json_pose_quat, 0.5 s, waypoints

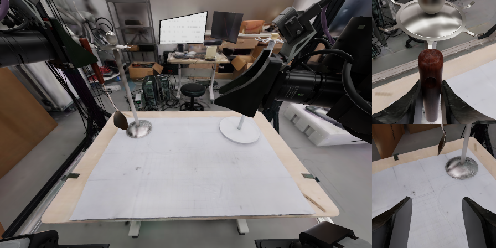R 255 -94 341, 36 93 -1, 93 -36 -2, 51. L 410 272 379, 90 -43 -6, -43 -90 1, 17. Camera -1 -2 477, 75 -2 -66, -2 -100 1
{"right": {"position": [0.255, -0.094, 0.341], "rotation": [0.404, -0.588, -0.398, -0.576], "gripper": 0.051}, "left": {"position": [0.410, 0.272, 0.379], "rotation": [0.152, 0.711, -0.157, 0.668], "gripper": 0.017}}

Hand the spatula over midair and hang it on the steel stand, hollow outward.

{"right": {"position": [0.255, -0.094, 0.342], "rotation": [0.405, -0.589, -0.398, -0.576]}, "left": {"position": [0.421, 0.268, 0.371], "rotation": [0.156, 0.716, -0.155, 0.662], "gripper": 0.000}}
